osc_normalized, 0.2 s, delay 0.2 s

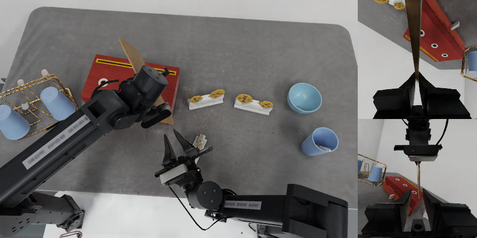R 221 8 217, 88 47 10, 40 -83 39, 28. L 355 102 288, 78 7 -63, -40 82 -41, 5. Camera -1 -8 876, 38 0 -92, 5 -100 2

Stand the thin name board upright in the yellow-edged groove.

[0.000, 0.000, 0.000, 0.000, 0.000, 0.000, 0.39, -0.004, -0.007, 0.003, 0.001, 0.001, -0.004, 1.00]
